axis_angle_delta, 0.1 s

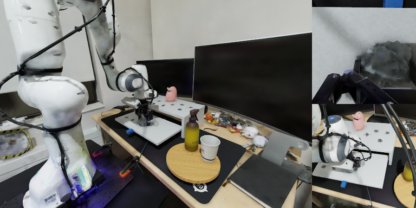R 414 3 66, 1 1 -100, 19 98 2, 75. Camera -139 -500 449, 76 56 -33, 58 -81 -5

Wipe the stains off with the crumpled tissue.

position: -1.1 2.5 -1.2; rotation: -0.80 0.52 0.29 1.0; gripper: 3.6
